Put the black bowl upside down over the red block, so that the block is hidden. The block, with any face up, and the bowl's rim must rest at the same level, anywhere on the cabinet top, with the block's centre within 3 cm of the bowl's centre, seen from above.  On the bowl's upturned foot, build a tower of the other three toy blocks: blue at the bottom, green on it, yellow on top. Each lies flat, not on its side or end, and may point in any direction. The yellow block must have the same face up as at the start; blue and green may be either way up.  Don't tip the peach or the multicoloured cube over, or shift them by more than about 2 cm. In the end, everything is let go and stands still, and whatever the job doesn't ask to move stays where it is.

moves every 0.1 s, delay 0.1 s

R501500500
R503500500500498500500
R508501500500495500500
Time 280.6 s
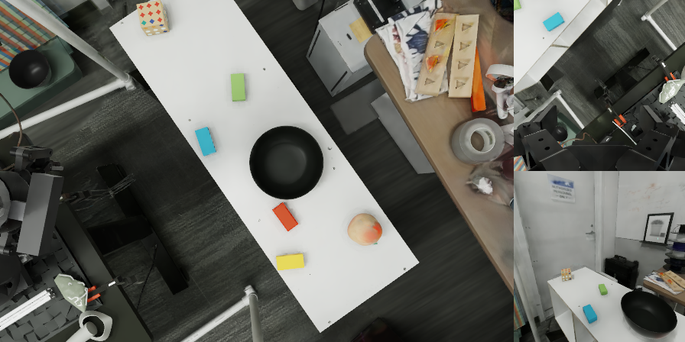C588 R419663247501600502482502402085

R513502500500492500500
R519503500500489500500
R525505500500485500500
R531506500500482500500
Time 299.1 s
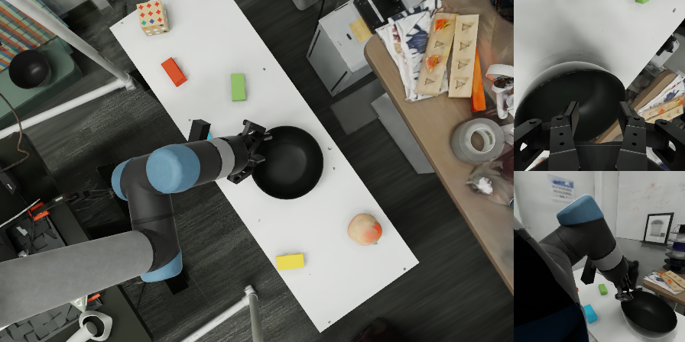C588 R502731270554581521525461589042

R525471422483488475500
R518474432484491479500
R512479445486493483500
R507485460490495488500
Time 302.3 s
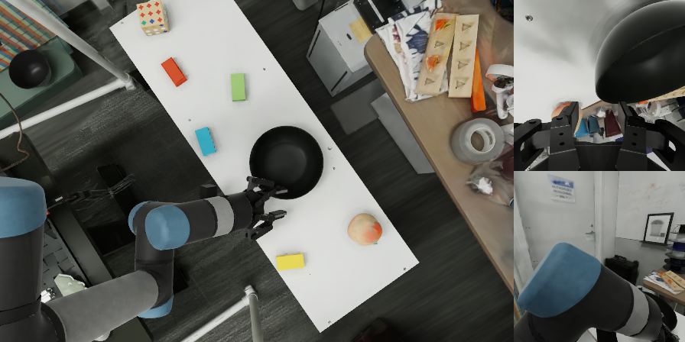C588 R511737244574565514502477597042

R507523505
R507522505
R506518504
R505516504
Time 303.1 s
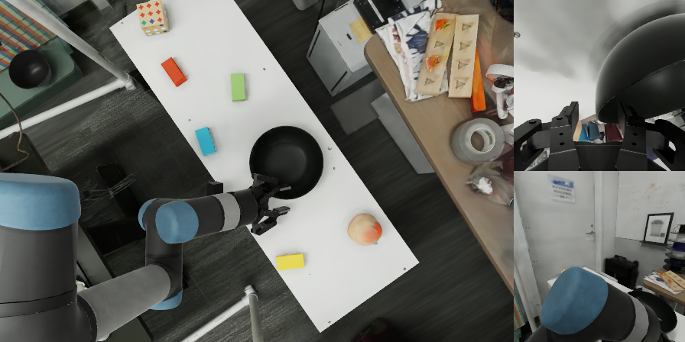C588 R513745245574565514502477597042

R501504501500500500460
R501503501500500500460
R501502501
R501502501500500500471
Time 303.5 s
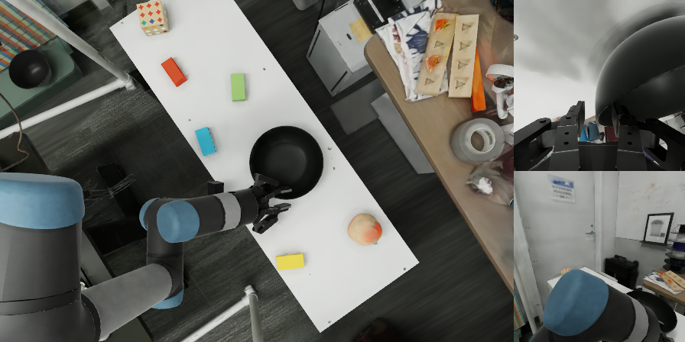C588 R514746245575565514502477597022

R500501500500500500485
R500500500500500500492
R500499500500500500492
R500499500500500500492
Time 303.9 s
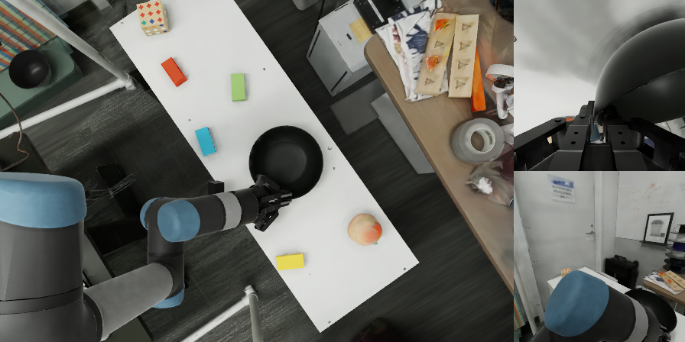C588 R514746246574565514502477597008

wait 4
R500493500
R500487500
R500481500
R499478500
R499476500
R499482500
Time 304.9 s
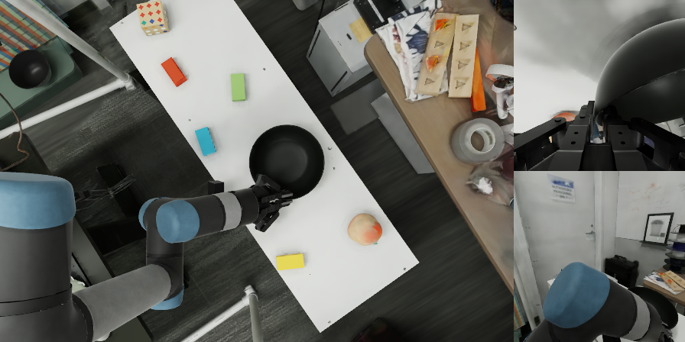C588 R514743246574565514502477597008

R499488500
R499493500
R499497500
hold
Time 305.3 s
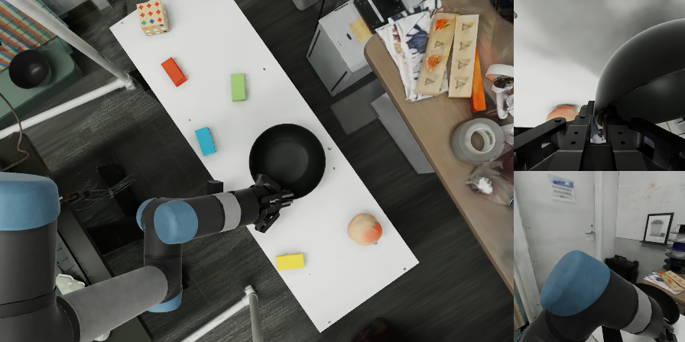C588 R514739246575565514502477597008

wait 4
R497499505504500499492
R494497510509500498492
R491496515513500497492
R491496516514500496492
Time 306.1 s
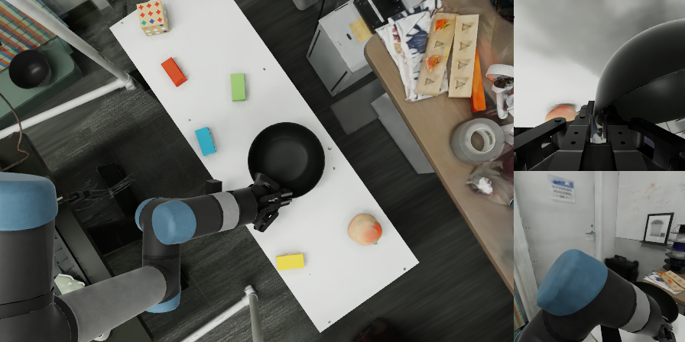C588 R513738247575564516502474597008

R489496518516500496492
R489497518517499496492
R488497519518499496492
R489497518517499496492
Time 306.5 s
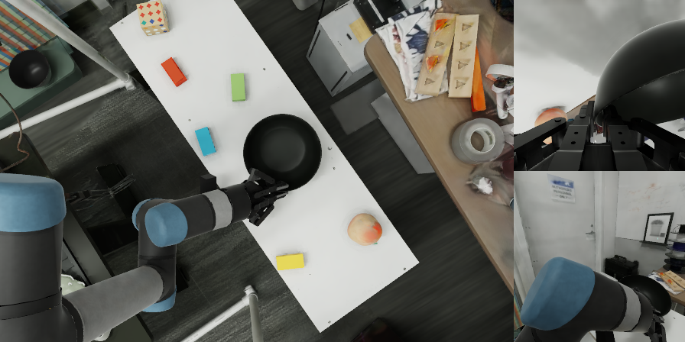C588 R511737251577559524500462592008

R488497518517499496492
R488497518517499497492
R487497518518499497492
R486498519518499498492
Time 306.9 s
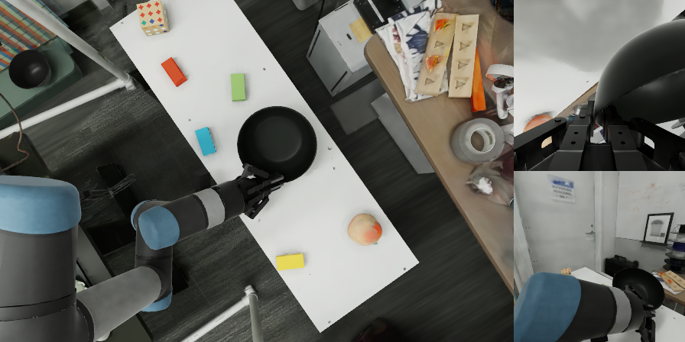C588 R508735256579552533498449586008

R486498519519499499492
R485499519520498500492
R485499519520498500492
R485499519521497501492
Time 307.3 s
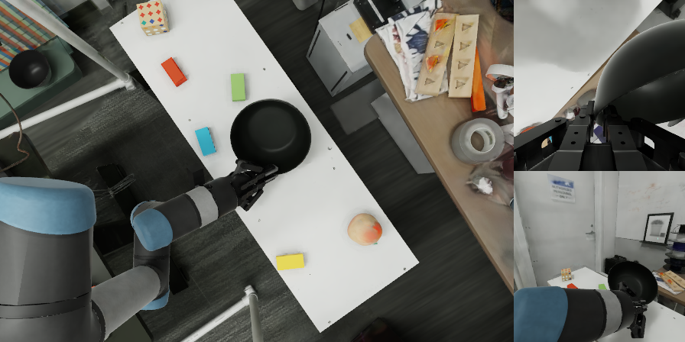C588 R505734261579545541496436577008

R484499519521497501492
R484499519521497501492
R484498518521497501492
R484498518521497502492
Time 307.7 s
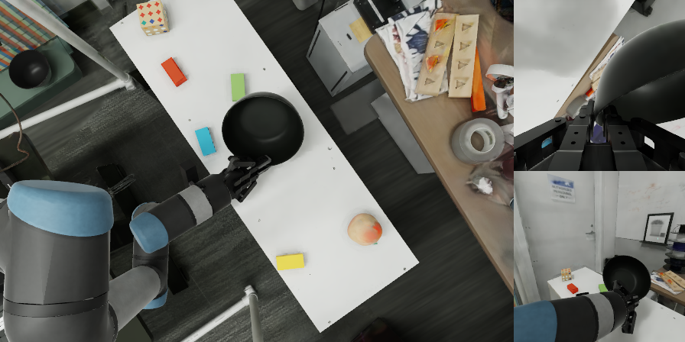C588 R501733266578537550495424565008

R484499518521497503492
R484499517520496503492
R484500517520496504492
R484500517520495505492
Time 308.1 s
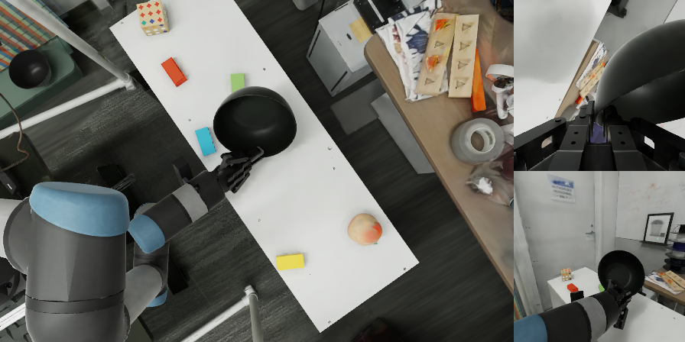C588 R497733270576529558494414550008

R484500516520495505492
R484500516520495505492
R484500516520495506492
R484501516520495506492
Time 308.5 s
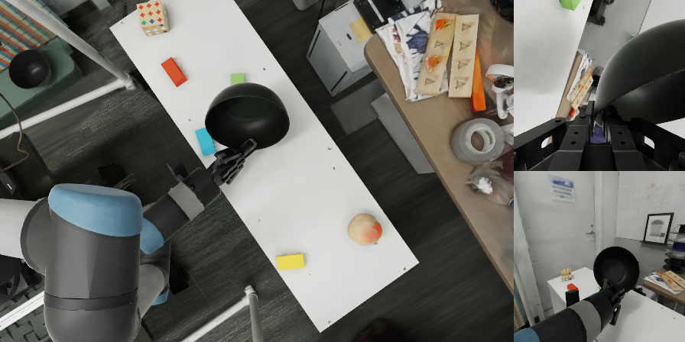C588 R493732275572521566496406535008

R483501516520495506492
R483501516520494507492
R483502516519494507492
R482502516518494508492
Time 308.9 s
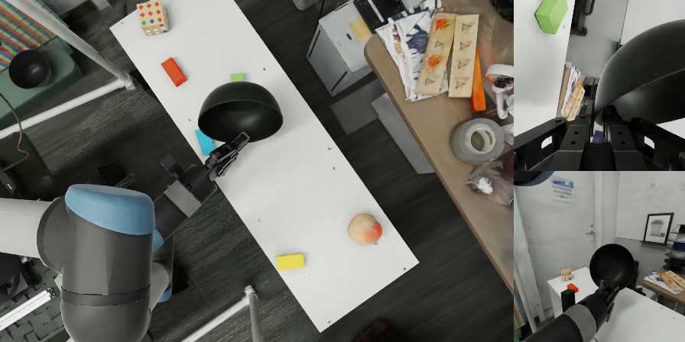C588 R489732279568512572501401516008

R481502516518493509492
R481502516517493509492
R481503516518493509492
R480503516518493509492
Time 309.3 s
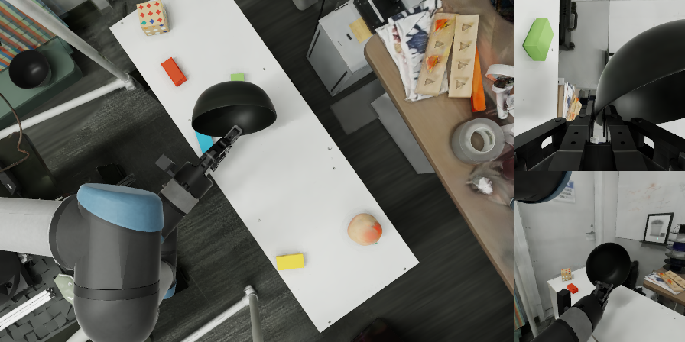C588 R484732283564506577507400502008

R481503515517493509492
R480503515517492510492
R480503515517492510492
R480503515517492511492
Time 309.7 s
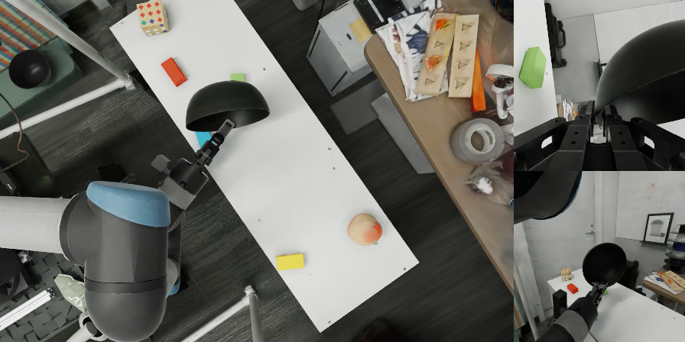C588 R480732286559500580514402489008

R480504515516492511492
R479504515516492512492
R479504514515492512492
R479504514515492512492
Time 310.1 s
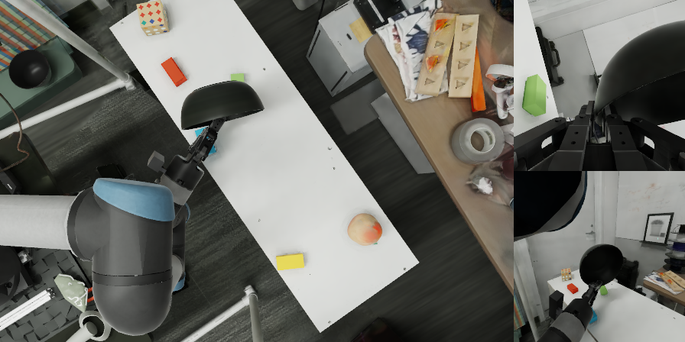C588 R475732290554493584525406476008

R479504514515491512492
R479505514515491512492
R478505514514491513492
R478505513514491513492
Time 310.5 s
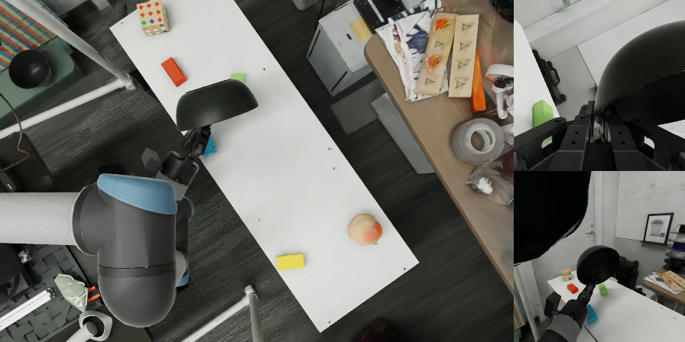C588 R471732293549488586535412467008

R478505513514491513492
R478505513514491513492
R478505513513491513492
R478506513513491513492
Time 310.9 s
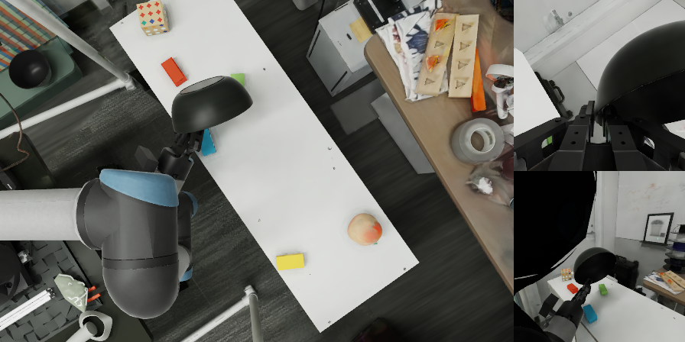C588 R465733296545482588547421460008

R478506512512490513492
R478507512512490514492
R478507512512490514492
R478507511511491513492
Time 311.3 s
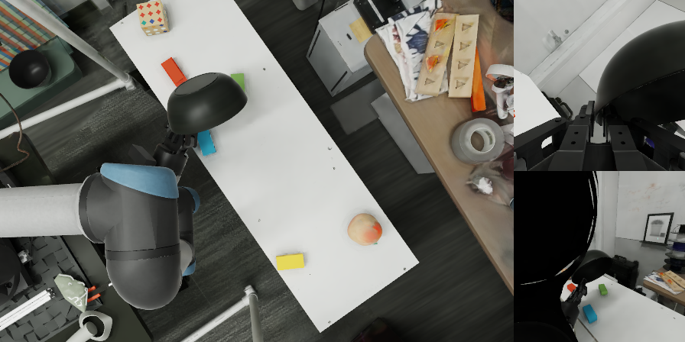C588 R460734299540477589558431457008

R478506511511491513492
R478506511511491513492
R478506511511491513492
R478507510511491513492
